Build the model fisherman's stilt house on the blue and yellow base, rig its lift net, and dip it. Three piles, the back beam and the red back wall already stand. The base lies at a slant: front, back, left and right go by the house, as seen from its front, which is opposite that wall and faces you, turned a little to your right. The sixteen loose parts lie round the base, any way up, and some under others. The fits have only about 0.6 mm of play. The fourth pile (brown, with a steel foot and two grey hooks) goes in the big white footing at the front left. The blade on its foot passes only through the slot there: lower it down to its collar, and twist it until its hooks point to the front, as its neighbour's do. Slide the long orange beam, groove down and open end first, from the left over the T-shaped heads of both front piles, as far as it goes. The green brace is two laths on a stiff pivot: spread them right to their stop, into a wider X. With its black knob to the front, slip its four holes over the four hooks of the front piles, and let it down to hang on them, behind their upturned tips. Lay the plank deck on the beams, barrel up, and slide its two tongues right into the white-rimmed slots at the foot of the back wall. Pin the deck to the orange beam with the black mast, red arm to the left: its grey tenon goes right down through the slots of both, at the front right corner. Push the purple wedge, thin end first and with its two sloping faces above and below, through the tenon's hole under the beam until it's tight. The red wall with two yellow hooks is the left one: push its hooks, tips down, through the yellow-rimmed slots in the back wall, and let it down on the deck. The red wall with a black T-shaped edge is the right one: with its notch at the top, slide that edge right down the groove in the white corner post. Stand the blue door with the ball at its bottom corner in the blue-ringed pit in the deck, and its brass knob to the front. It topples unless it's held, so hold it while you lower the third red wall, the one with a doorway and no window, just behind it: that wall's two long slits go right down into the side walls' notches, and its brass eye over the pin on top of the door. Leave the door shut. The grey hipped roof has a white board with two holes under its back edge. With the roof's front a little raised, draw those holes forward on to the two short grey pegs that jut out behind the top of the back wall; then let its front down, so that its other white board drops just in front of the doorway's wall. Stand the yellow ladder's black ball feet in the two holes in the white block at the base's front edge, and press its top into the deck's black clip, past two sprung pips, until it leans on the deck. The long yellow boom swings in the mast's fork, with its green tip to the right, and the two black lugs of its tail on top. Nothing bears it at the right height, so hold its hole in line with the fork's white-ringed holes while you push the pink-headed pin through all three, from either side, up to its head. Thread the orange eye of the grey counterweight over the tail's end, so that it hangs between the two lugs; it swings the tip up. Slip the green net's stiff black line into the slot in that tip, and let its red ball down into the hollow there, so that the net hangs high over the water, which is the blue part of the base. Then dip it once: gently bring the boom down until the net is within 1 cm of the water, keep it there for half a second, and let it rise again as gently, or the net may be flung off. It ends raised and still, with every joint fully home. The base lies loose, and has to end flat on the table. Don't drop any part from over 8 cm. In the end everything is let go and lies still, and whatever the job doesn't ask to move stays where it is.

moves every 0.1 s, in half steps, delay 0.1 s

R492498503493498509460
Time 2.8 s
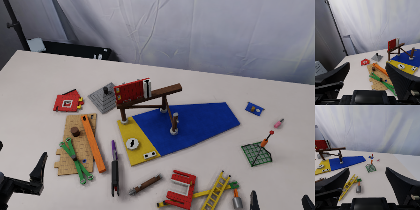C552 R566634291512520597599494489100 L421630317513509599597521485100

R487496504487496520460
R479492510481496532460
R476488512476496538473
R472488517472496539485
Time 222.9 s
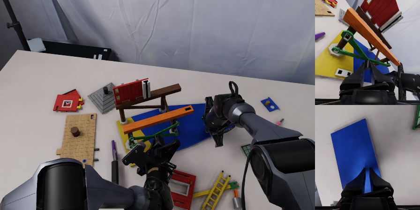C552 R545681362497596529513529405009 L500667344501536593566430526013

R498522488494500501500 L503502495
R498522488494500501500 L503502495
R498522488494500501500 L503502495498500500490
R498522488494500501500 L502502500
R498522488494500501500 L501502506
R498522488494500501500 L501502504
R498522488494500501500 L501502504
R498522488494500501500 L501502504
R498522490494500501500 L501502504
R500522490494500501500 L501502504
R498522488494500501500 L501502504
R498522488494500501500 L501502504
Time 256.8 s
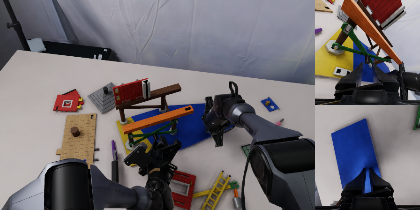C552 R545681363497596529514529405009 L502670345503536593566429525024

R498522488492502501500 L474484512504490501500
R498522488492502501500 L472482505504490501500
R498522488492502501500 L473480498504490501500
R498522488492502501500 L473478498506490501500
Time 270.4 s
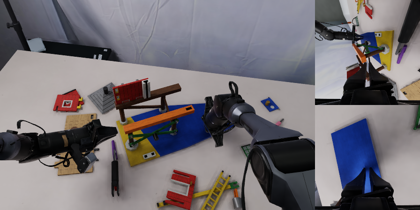C552 R545681363497596529514529405009 L470655342581539544456590502005

R498522488492502501500 L468510505486488498540
R498522488492502501500 L464514516475478498529
R498522488492502501500 L468516526469472497510
R498522486492502501500 L475518531465468498500
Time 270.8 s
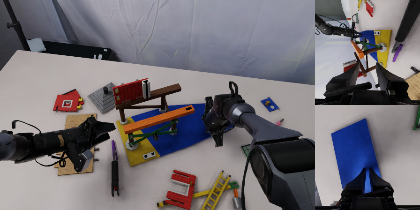C552 R545681363497596529514529405009 L466656343578542546458590491046

R498522488492502501500 L477516534467466497500
R498522488492502501500 L480514538469466495500
R498522488492502501500 L478512540469464495500
R498522488492502501500 L481510542470462493500
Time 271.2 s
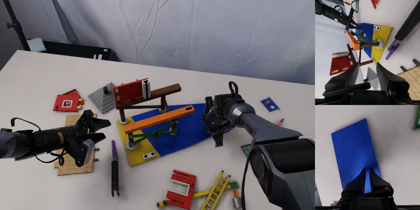C552 R545681363497596529514529405009 L462659347570550551463587466047

R498522488492502501500 L481510542470460493500
R500522488492502501500 L480508540470460493500
R500522488492502501500 L480508538470458493500
R498522488492502501500 L480508538472458490500
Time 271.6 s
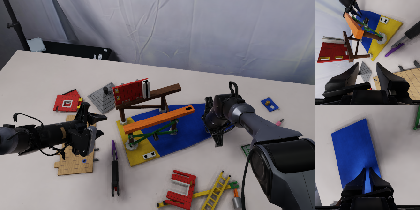C552 R545681363497596529514529405009 L459661352562555555474581448047

R498522486492502501500 L480506536474458490500
R498522488492502501500 L479504534476458490500
R498522488492502501500 L481506534476458490500
R498522488492502501500 L481506532478456489500
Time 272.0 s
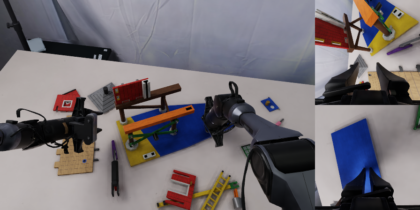C552 R545681363497596529514529405009 L455663358551562560495572430047

R498522488492502501500 L483504529478456487500
R498522488492502501500 L482506527478456487500
R498522488492502501500 L482506527480456487500
R498522488492502501500 L482506525480454487500
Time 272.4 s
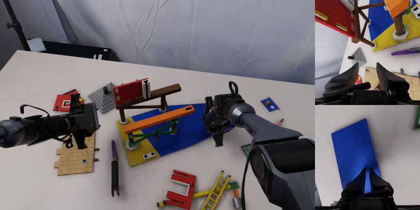C552 R545681363497596529514529405009 L452663361541566563517562424047

R498522488492502501500 L482508523480454487500
R498522488492502501500 L483508519480454487500
R498522488492502501500 L483510517482454487500
R500522488492502501500 L482510515482454487500
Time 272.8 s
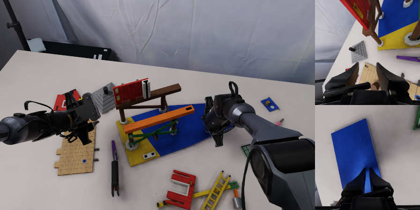C552 R545681363497596529514529405009 L449663365530570565540552425047

R500522488492502501500 L484510515484454487500
R498522488492502501500 L484508513483454485500
R498522488492502501500 L486508511484454487500
R498522486492502501500 L485508509484454487500
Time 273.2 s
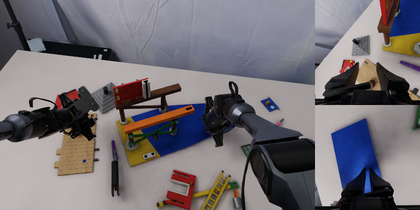C552 R545681363497596529514529405009 L446664366520573565562542434047

R498522488492502501500 L487508506484454487500
R498522488492502501500 L487508504486454486500
R498522488492502501500 L488510502488452486500
R498522488492502501500 L488510500488452486500
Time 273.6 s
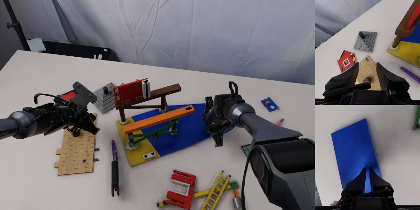C552 R545681363497596529514529405009 L443664367509577563581531450047

R498522488492502501500 L488508500488454488500
R498522488492502501500 L488506500490456489500
R498522488492502501500 L489506498490454489500
R498522488492502501500 L491508493490452488500
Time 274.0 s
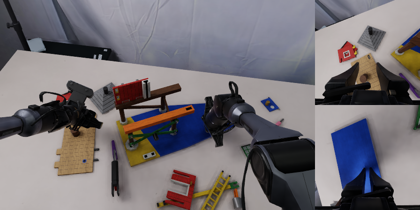C552 R545681363497596529514529405009 L440665367500580560593522471047

R498522488492502501500 L490508491490452489500
R498522488492502501500 L492508489492452489500
R498522488492502501500 L492508489492452489500
R500522488492502501500 L492506487492450489500
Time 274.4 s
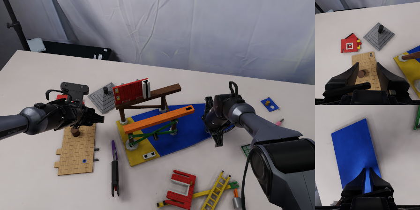C552 R545681363497596529514529405009 L438665366490582556599515496047

R500522488492502501500 L491506485492450491500
R498522488492502501500 L493508483494450491500
R498522486492502501500 L493508481495452493500
R498522488492502501500 L493508481495452493500
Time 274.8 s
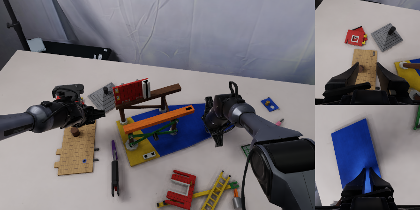C552 R545681363497596529514529405009 L437666363482584551597508522047

R498522488492502501500 L493506481495452493500
R498522488492502501500 L494506477497450494500
R498522486492502501500 L494508475497450494500
R498522488492502501500 L496508474497450496500
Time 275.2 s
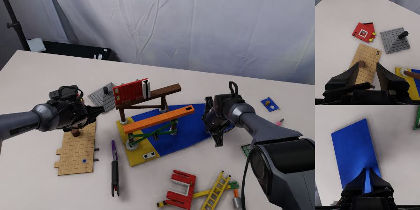C552 R545681363497596529514529405009 L436666361475586545590503544047

R498522488492502501500 L496510474497450496500
R498522488492502501500 L494512475500452498500
R498522488492502501500 L494512475500456500500
R498522488492502501500 L491516485498470502500
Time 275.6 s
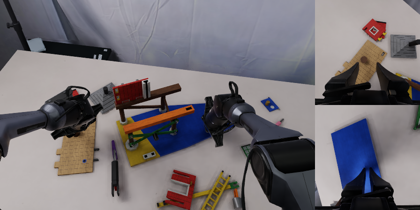C552 R545681363497596529514529405009 L434667357466586537572499569047

R500522488492502501500 L491518495498482502500
R500522488492502501500 L490518502496492503500
R498522486492502501500 L490518504496494503500
R498522488492502501500 L491518506
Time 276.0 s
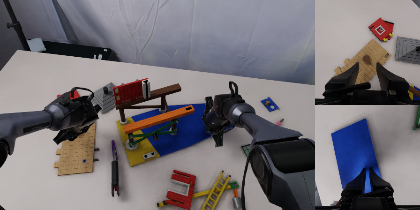C552 R545681363497596529514529405009 L433670355463587533564499576047

R498522488492502501500 L491518506498496502500
R498522488492502501500 L491514506
R498522488492502501500 L493510505
R498522488492502501500 L494506503
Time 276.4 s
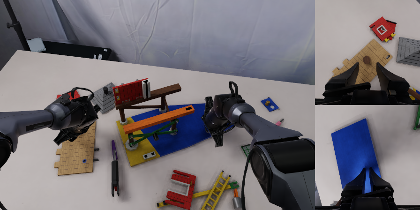C552 R545681363497596529514529405009 L432671356463587532563498578047

R498522488492502501500 L494506501
R498522488492502501500 L496506501
R498522488492502501500 L496504501
R498522488492502501500 L496502501
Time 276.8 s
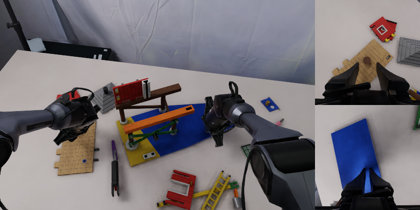C552 R545681363497596529514529405009 L432672356462587532563499578047

R498522488492502501500
R498522488492502501500
R500522488492502501500
R500522488492502501500
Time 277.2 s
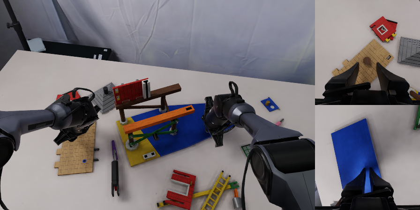C552 R545681363497596529514529405009 L432672356462587532563499578047

R498522488492502501500
R498522486492502501500
R498522486492502501500
R498522488492502501500 L494514503
R498522488492502501500 L489524506
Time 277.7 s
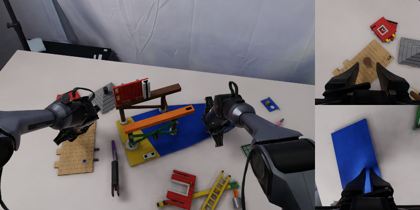C552 R545681363497596529514529405009 L432672356461587531563500578047

R498522488492502501500 L489528506500500502500
R500522488492502501500 L492522503
R498522488492502501500 L494520501
R498522488492502501500 L494520501
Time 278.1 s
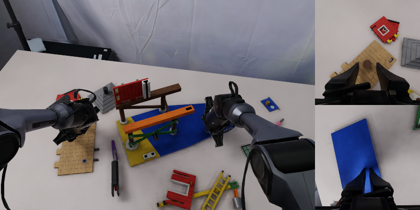C552 R545681363497596529514529405009 L430675358459586532563501578047

R498522488492502501500 L494522501
R498522488492502501500 L494524501
R498522488492502501500 L494524501
R498522488492502501500 L494520501
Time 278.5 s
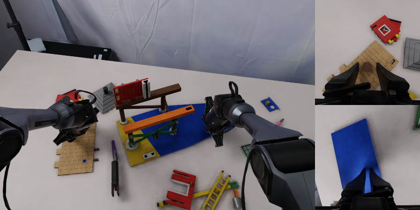C552 R545681363497596529514529405009 L429678359459586532563501578047

R498522488492502501500 L496514499
R498522488492502501500 L499510496
R498522488492502501500 L499508496
R500522488492502501500 L501508494
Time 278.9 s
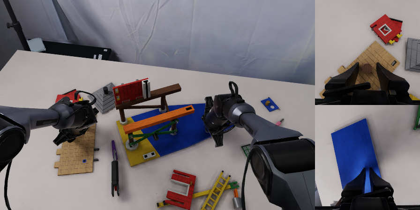C552 R545681363497596529514529405009 L428679359459586532563501578047

R500522488492502501500 L501508494
R498522488492502501500 L499506496
R498522486492502501500
R498522486492502501500
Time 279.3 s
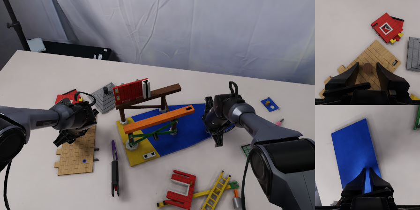C552 R545681363497596529514529405009 L428680359460586532563501578047

R498522488492502501500
R498522488492502501500
R498522488492502501500
R498522486492502501500
R498522488492502501500
R498522488492502501500 L500500500500500500460
R498522488492502501500 L500500500500500500460
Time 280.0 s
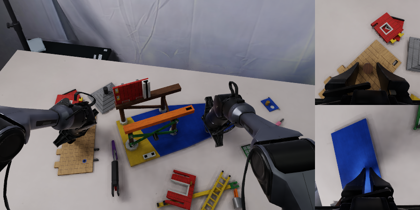C552 R545681363497596529514529405009 L428680359460586532563501578041

R500522488492502501500 L500500500500500500467
R500522488492502501500 L500500500500500500478
R498522488492502501500 L500500500500500500478
R498522488492502501500 L500500500500500500478
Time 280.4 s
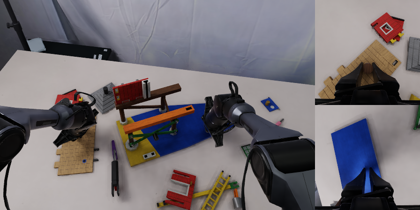C552 R545681363497596529514529405009 L428680359460586531563501578024

R498522488492502501500
R498522488492502501500
R498522486492502501500
R498522488492502501500
R498522488492502501500
R498522488492502501500
R500522488492502501500
R500522488492502501500
R498522488492502501500
R498522488492502501500
R498522486492502501500
R498522488492502501500
R498522488492502501500
R498522488492502501500 L500472498
R498522488492502501500 L500446498
R498522488492502501500 L510416486498504500490
R500522488492502501500 L519392481500510502490
R498522488492502501500 L531378466502520502490
R498522486492502501500 L541374453502528500490
